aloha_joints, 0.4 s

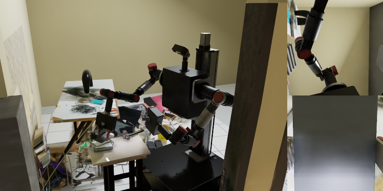R joints 163 -109 -84 -39 -8 93 -11, 639 -102 67, 31 14 -94, 41 -91 0, 66. L joints -112 -108 77 -107 -88 97 -37, 451 107 298, 1 -96 26, 0 26 97, 70. Torso joints 308. Base. Head -12 53. Camera 1206 1291 904, -50 -79 -34, -84 54 0
[-1.951, -1.887, 1.351, -1.873, -1.534, 1.699, -0.653, 1.00, 2.848, -1.904, -1.466, -0.675, -0.141, 1.616, -0.192, 0.94, 0.308, 0.000, 0.000, 0.000, -0.201, 0.918]

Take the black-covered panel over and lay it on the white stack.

[-1.951, -1.887, 1.351, -1.873, -1.534, 1.699, -0.653, 1.00, 2.845, -1.902, -1.468, -0.671, -0.141, 1.607, -0.192, 0.78, 0.308, 0.000, 0.000, 0.000, -0.199, 0.917]
